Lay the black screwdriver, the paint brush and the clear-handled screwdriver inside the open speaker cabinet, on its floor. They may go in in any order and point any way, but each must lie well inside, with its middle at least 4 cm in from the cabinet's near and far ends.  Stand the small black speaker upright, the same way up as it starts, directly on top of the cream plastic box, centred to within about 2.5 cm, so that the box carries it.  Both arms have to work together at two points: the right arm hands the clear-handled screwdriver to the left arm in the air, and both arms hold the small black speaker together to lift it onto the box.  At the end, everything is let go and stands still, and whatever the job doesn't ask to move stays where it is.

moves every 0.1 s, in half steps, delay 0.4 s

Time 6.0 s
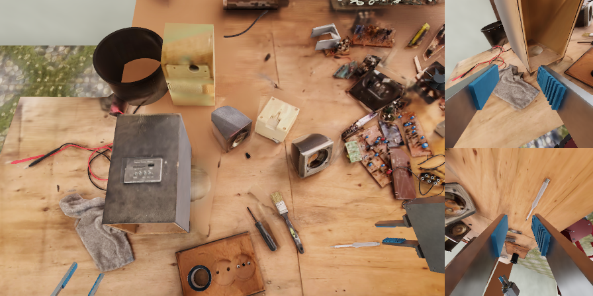C566 R596672270458590512531526409033e606571210 L428660248521544587590526465051e405608120 E500556

R513516498490508508500 L514510500504506503500
R511516498490506508500 L512508502502504502500
R509516497490506508500 L514508502502504502500
R509514497490506508500 L514508502502506502500
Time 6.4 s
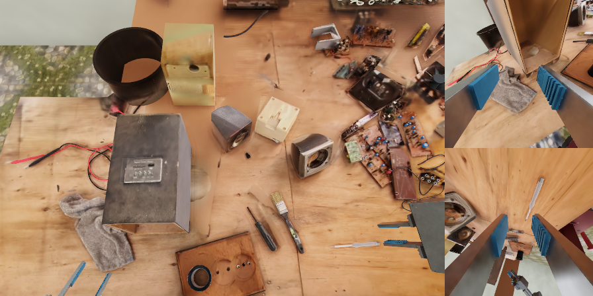C566 R598675269452587509522522405033e610577211 L431661248524543587588529462051e399618119 E500556

R509514497493506507500 L510508502
R507514497493506507500 L510506502502504500500
R506512499493504507500 L510508502504504503500
R504510499495504505500 L508508501
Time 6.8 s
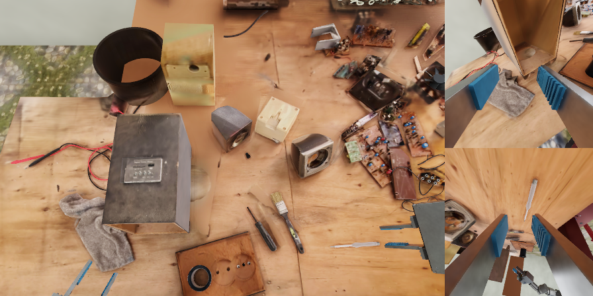C566 R600677268448585507515517402033e612586211 L434662249526542587586531459051e394627121 E500556

R504510499495504505500 L508506501502502500500
R504510499495504505500 L506506501e474544520
R504510499495504503500 L506508501500502502500e476544522
R502508498 L504504501
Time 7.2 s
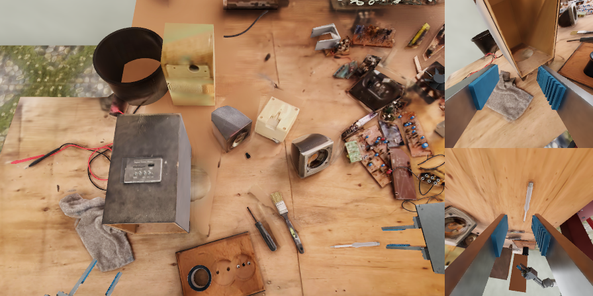C566 R602679267445583505509513401033e613597210 L436662249528541587584532457051e390636123 E500556

R502508498497502504500 L506504501502502500500
R502506498495502503500 L506504501502504500500
R504510499495502503500 L506508501
R504510499495504505500e515520495 L506506501502502502500e493526515
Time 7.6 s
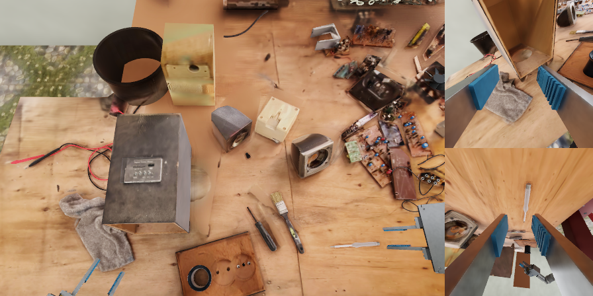C566 R603680267443582505506510401033e613606211 L437663250529541587584533456051e386645127 E500556

R504510499495504505500e517520495 L506506501e493526515
R504510499497502504500e513526496 L506506501e493528517
R504510499495502503500e511530496 L506506501500502500500e490530521
R504504501495504503500 L506502501502504502500
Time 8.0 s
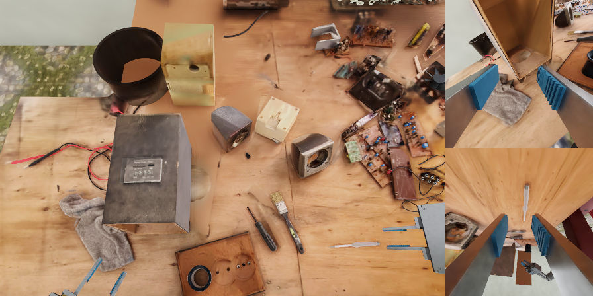C566 R603681267441581504504508400033e613611211 L438663250530540586583534455051e384651130 E500556

R502508500 L502506500
R502504500 L500504500
R500500500
hold
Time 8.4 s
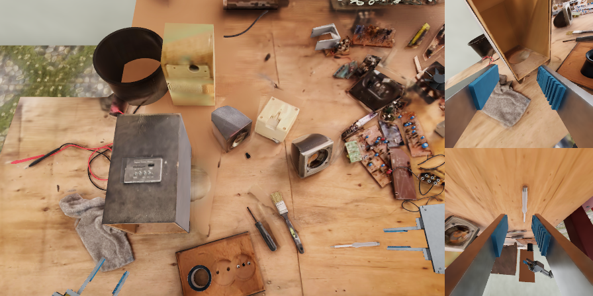C566 R604682266439579504500505400033e617616210 L440663250531540586582535454051e382656134 E500556

hold
hold
R494510499498498486500
R488520498499498471500
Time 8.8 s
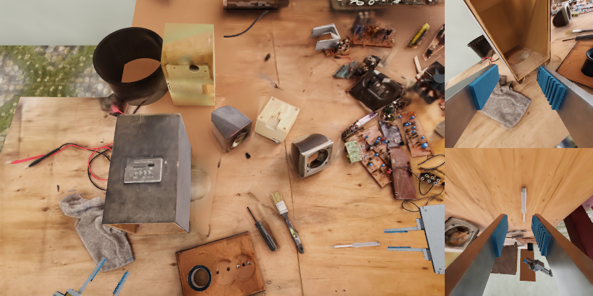C566 R604682266439579504500504400033e618618209 L440664250531539586581536454051e381659135 E500556

R485528493498496467500
R487528494498496467500
R485524495498496467500
R485524495497496469500
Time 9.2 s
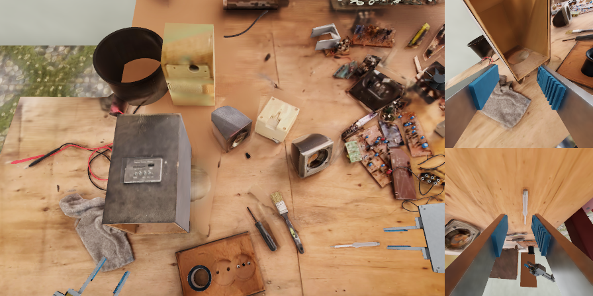C566 R604683267445584504500505400033e616622208 L440664250532539586581536454051e381659136 E500556

R484524497498496467500
R485524495498496467500
R485524495498496467500
R485524495498496467500
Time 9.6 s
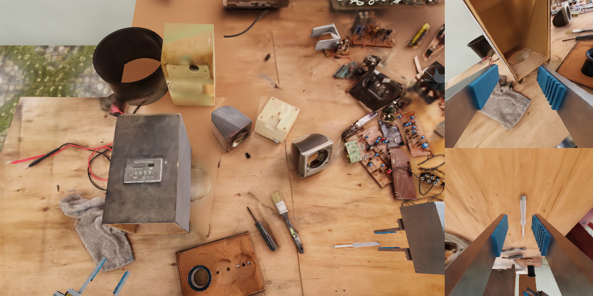C566 R601688266467594502502503400033e610631205 L440664250532539586581536454051e381659136 E500556

R488522498499496482500
R494522499
R498522500
R498522498
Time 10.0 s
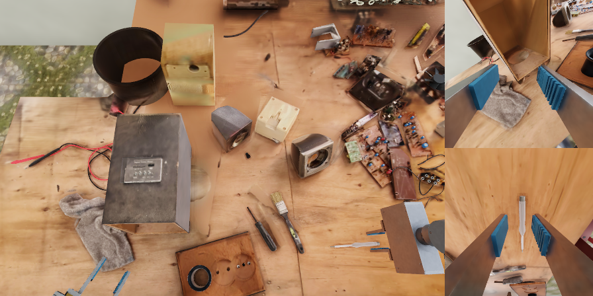C566 R599692265488599500504501400033e604635205 L440664250532539586581536454051e381659136 E500556

R498520498
R498520500
R498514500
R498506500
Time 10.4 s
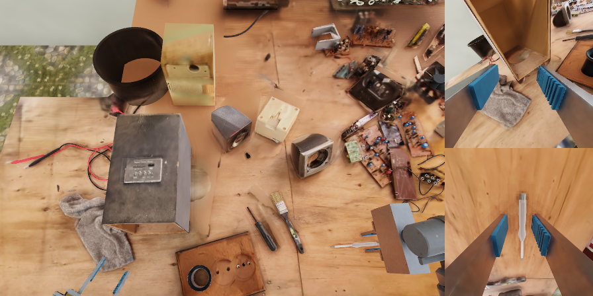C566 R597697265497600500506500400033e601636204 L440664250531539586581536454051e381659135 E500556

R498502500500500500467
R498502500500500500467
R498500500498498500488
R498502498498498500492
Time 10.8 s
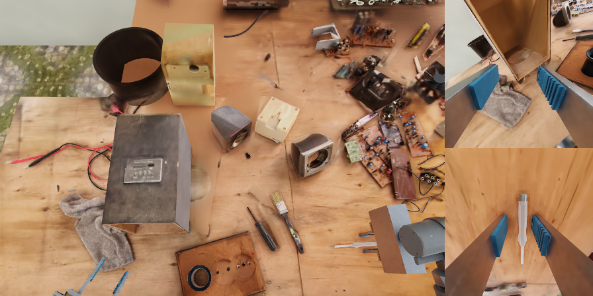C566 R597699265497600500506500400033e600637204 L440664250531539586581536454051e381659135 E500556

R498500500500500500492
R498502500500500500492
R498490498
R500478498
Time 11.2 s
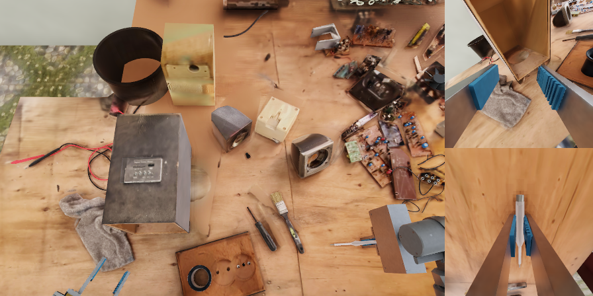C566 R597699265497600500506500400009e600637204 L440664250531539586581536454051e381659135 E500556

R500474500
R500472502
R498472502
R498472500
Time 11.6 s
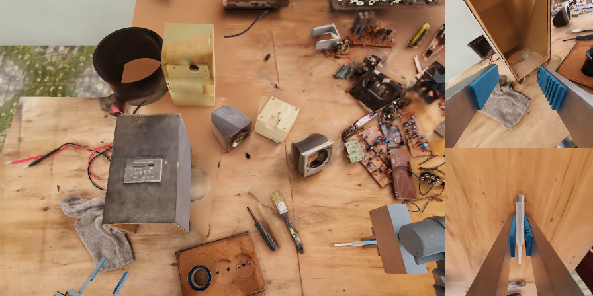C566 R597697265497600499506500400009e600637204 L440664250531539586581536454051e381659135 E500556

R500486500
hold
hold
hold
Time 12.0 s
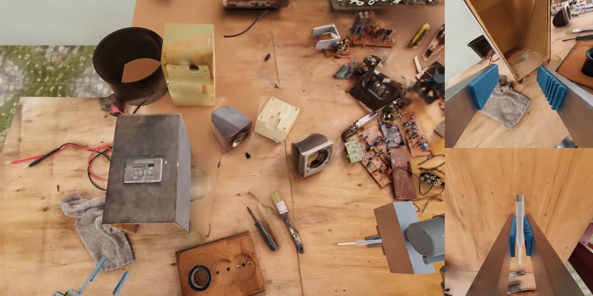C566 R597691265497600499506500400009e600635205 L440664250531539586581536454051e381659135 E500556

hold
R491498505502498498492e494504499
R469494515508494491492e480508499
R434486527517488483492e462516497
R396476535528484480492e446522493
R358466534535480484492e433526488
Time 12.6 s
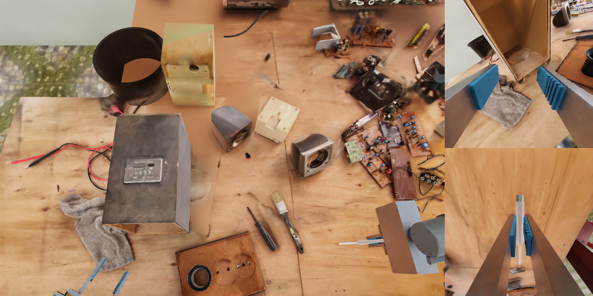C566 R597690265497600500506500400009e600635206 L440664250532539586581536454051e381659135 E500556

R323452524541474489492e424526485
R296438505545472498492e418524480
R286426481545472508492e421522474
R296422460540474515492e428518473
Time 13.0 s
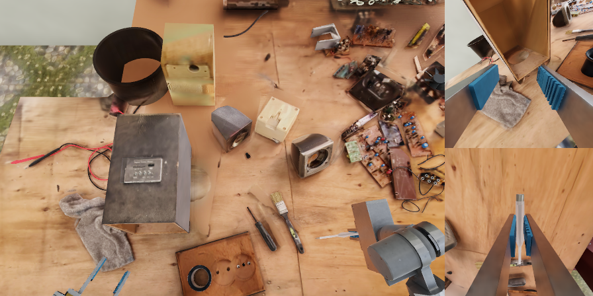C566 R580685271508598516516514402009e591638205 L440664250532539586581536454051e381659136 E500556

R322426449533476520492e438514473
R365438450525480519492e453510478
R421462466514488513492e472506485
R470488487505496505492e489502494
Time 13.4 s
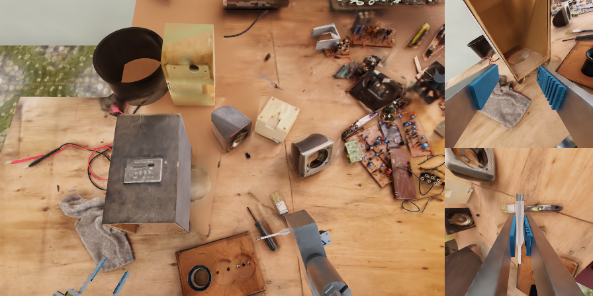C566 R538671271501588548532545417009e575642200 L440664250532539586581536454051e381659136 E500556

R494500497
hold
hold
hold
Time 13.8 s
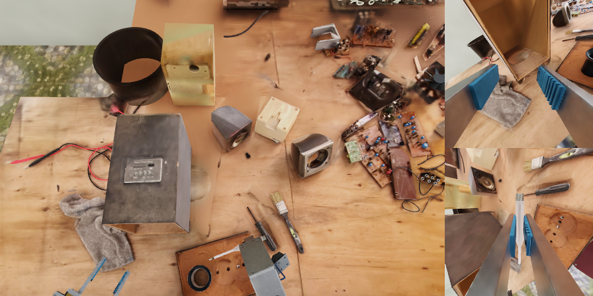C566 R514660263486579560536561429009e567644197 L440664250532539586581536454051e381659136 E500556

L519504505500506500500e504500511
L573508515502522502500e514496537
L634506522503538505500e524488569
L675500523507550507500e532476595
L682494518511554508500e536464604
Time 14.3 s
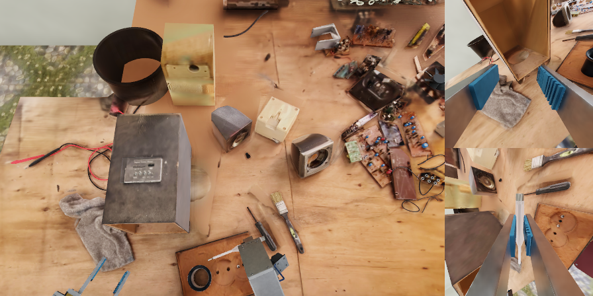C566 R514660262485578560535561429009e566644196 L440664250532540586581536453051e382658137 E500556

L674486515513552508500e540454605
L644480513515544509500e538448594
L604478510513532506500e530454572
L560486507508518503500e519470542
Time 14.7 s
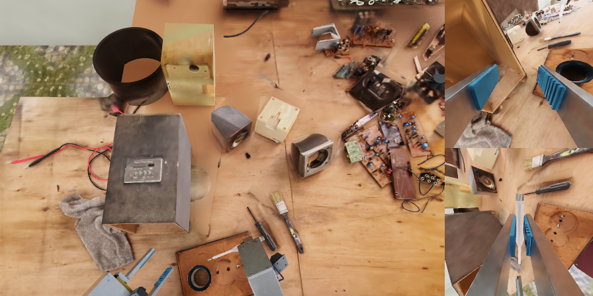C566 R514660262485578560535561429009e566644196 L469666254554539574561542433051e387655151 E500556

L522494502504508501500e507488516
hold
hold
hold
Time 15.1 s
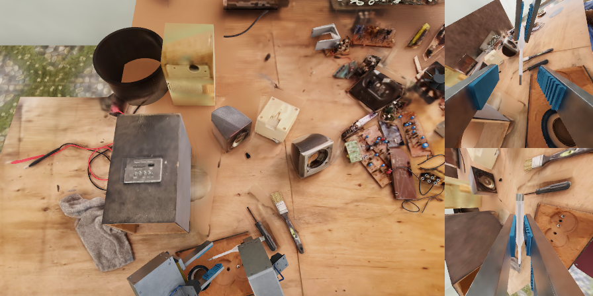C566 R514660262485578560535561429009e566644196 L496662257572537559538551423051e393646168 E500556

hold
L500502502500500500460
L500502500500500500460
L500502500500500500472
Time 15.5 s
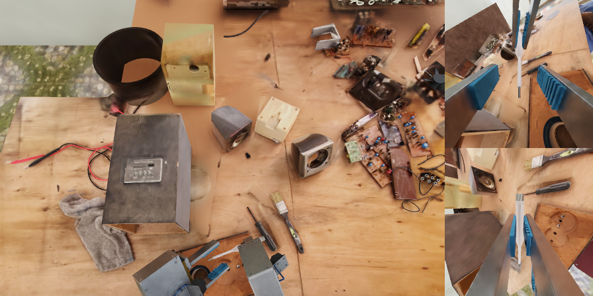C566 R514660262485578560535561429009e566644196 L498662257573536558536552423051e394644170 E500556

L500500500500500500485
L500500500500500500491
L500502500500500500491
L500502500500500500491
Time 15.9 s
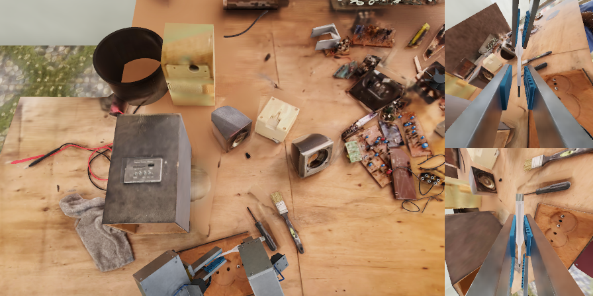C566 R514660262485578560535561429009e566644196 L498662257573536558536552423013e394644170 E500556

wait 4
R500500500500500500522
R500500500500500500522
R500500500500502502509
hold
hold
hold
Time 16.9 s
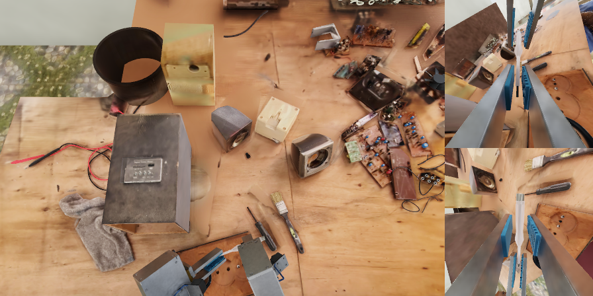C566 R514660262485578560536561430025e566644196 L498662257573536558536552423010e394644170 E500556

R507494497500500500510
R513486494500500500510
R517482493
R517482493
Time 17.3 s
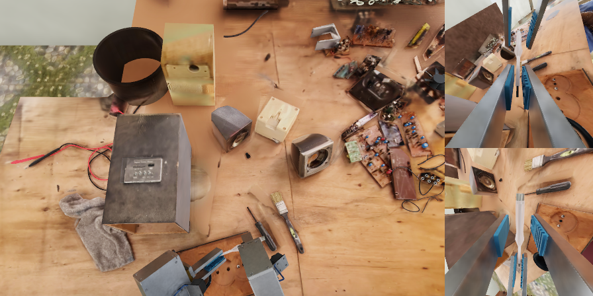C566 R514660262485578561535561429030e567644196 L498662257573536558536552423010e394644170 E500556

R516484493e515490517
R516482493e517488519
R515480495
R513478494
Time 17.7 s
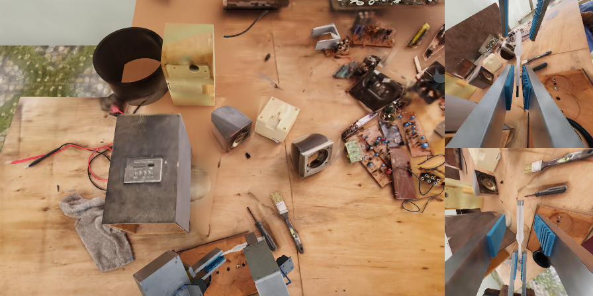C566 R516657261485578561535562429039e567643197 L498662257573536558536552423010e394644170 E500556

R511478496
R509478495
R505486497
R500496500
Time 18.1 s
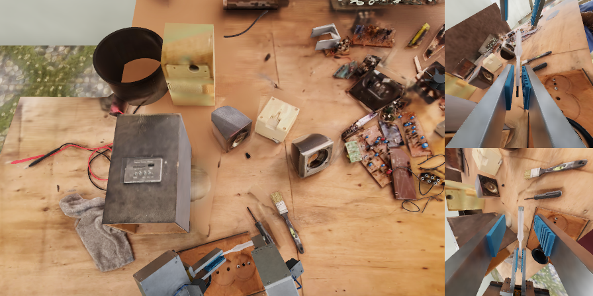C566 R519652260485578561535561429039e569641200 L498662257573536558536552423010e394644170 E500556

hold
hold
hold
L492506497496496499491e497506493
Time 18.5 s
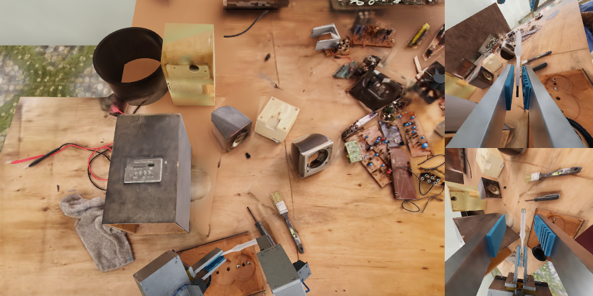C566 R521649259485578561535562429039e569640202 L498662257573536558536552423010e394644170 E500556

L468518484488488498491e488522474
L436534470482478497491e477538447
L405542463477468494491e466548425
L381540459475460492491e463548410
L371532461477454490491e465540409
L368522463481454491491e469532411
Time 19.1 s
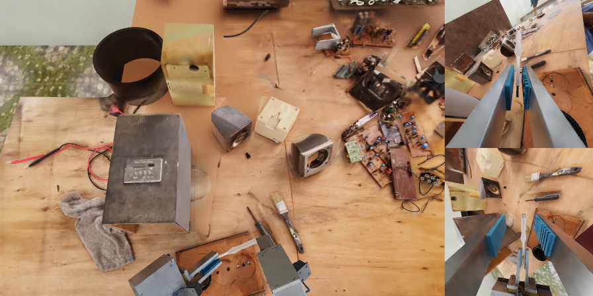C566 R521649259485578561535562429039e569640202 L494664254570538560541547422010e393647165 E500556

L388514468485460493491e476522429
L427508479490474496491e485512457
L471502491498492498491e493504481
L496502497
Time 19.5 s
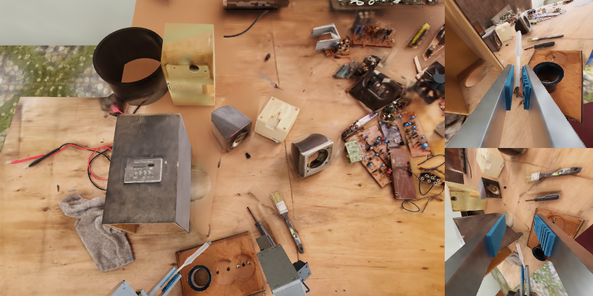C566 R521649259485578561535562429039e569640202 L469670246553545572567530432010e386656149 E500556

hold
hold
hold
L497504506498496500491e505502505
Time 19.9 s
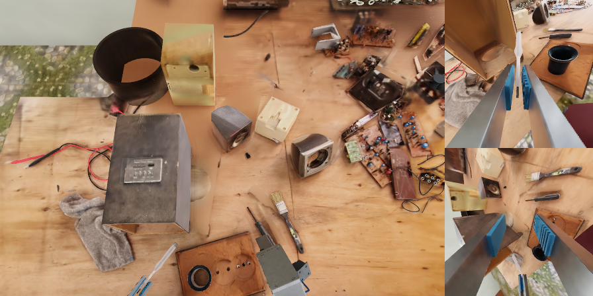C566 R521649259485578561535562429039e568640202 L456672242542548577577525442010e383658140 E500556

L494514523496490499491e516502515
L490524545492480497491e525500529
L485528564489472492491e537496543
L483528576489466492491e546492551
L479528582490460490491e553488556
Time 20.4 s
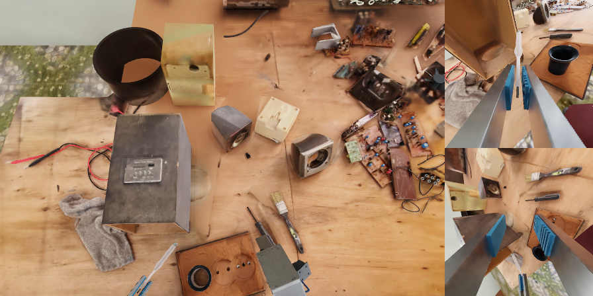C566 R521649259485578561535562429039e568640202 L456672243541549577579524443010e384658141 E500556

L481520582492460488491e557482559
L482512578494460489491e557476559
L485506571494462489491e555472556
L490498559498466489491e550470549
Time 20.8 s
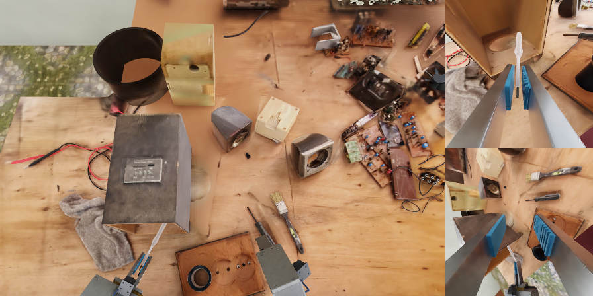C566 R521649259485578561535562429039e568640202 L452679257526553581591515461010e392657149 E500556

L494494548500470490491e544474540
L496494534501478494491e533478530
L498494520501488496491e519486518
L501498508e507496505
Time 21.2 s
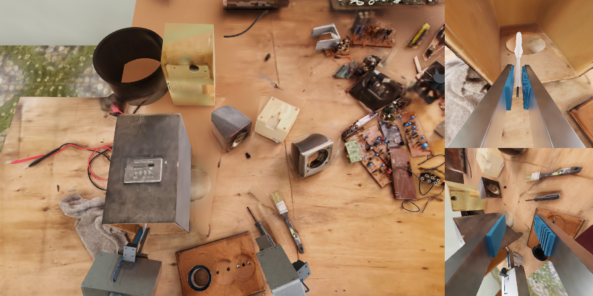C566 R521649259485578561535562429039e568640202 L448682273506556583599505489010e403652161 E500556

hold
hold
hold
hold
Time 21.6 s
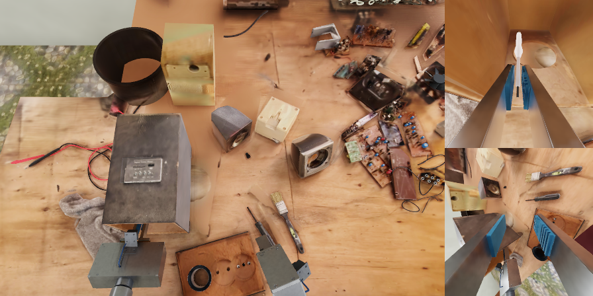C566 R521649259485578561535562429039e568640202 L447681279498556583600501502010e409648166 E500556

L500510500
L498520500
L500524500
L500524500
L500514500500500500514
L500504500500500500509
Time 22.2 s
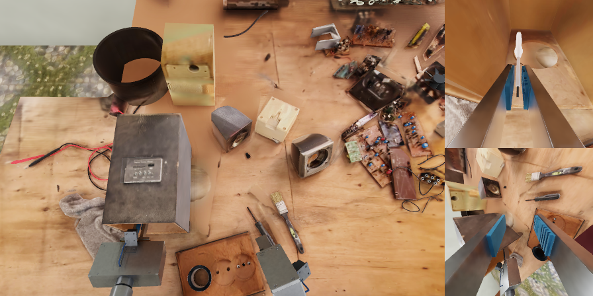C566 R521649259485578561535562429039e568640202 L447681279497556583600501503010e409648166 E500556

hold
hold
hold
hold
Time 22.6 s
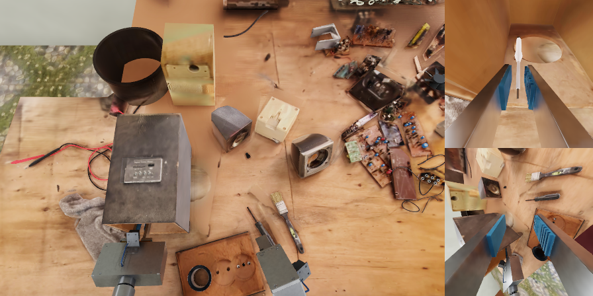C566 R521649259485578561535562429039e568640202 L447685279497556583600501503019e409648166 E500556

hold
L500490500
L500482500
L502480490
L501482482
L502484480
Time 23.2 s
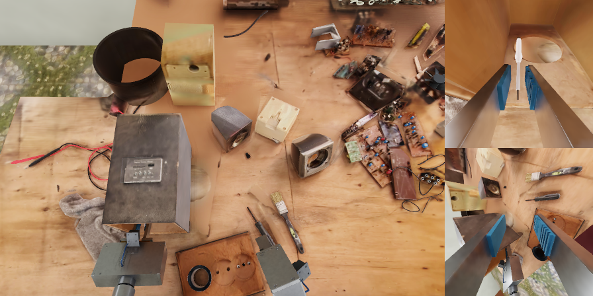C566 R521649259485578561535562429039e568640202 L447685279497556583600501503019e409649166 E500556

L500484480
L500484480
L500484480
L502484480
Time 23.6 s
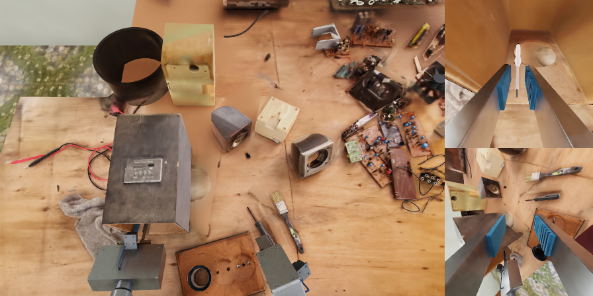C566 R521649259485578561535562429039e568640202 L447680277497556583600500503019e409649165 E500556

L502484480
L499482482500500500482
L499482482500500500482
L500492488
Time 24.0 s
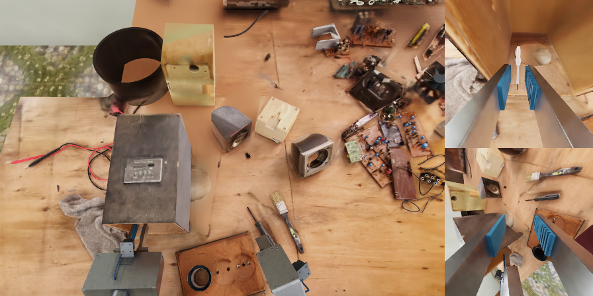C566 R521649259485578561535562429039e568640202 L447676273497556583600500503019e408650163 E500556

hold
hold
hold
hold
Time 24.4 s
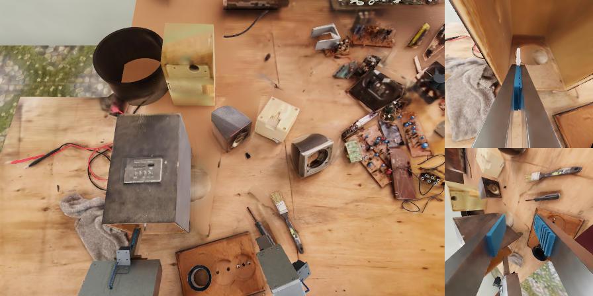C566 R521649259485578561535562429039e568640202 L447673269497555583600500503000e408651162 E500556

L502490498500502502500e502500502
L505462493499506504500e503494509
L509428483499512506500e505490517
L515402472499518508500e510484522
L519396461496524509500e514480525
L521400451498528512500e514480527
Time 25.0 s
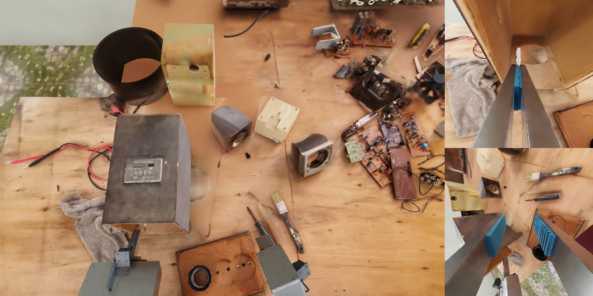C566 R521649259485578561535562429039e568640202 L447672269497556583600501503000e408651162 E500556

L517414448498530512500e510482522
L514436454498526510500e509484518
L509462471501516506500e504492511
L504486489502506502500e501498504
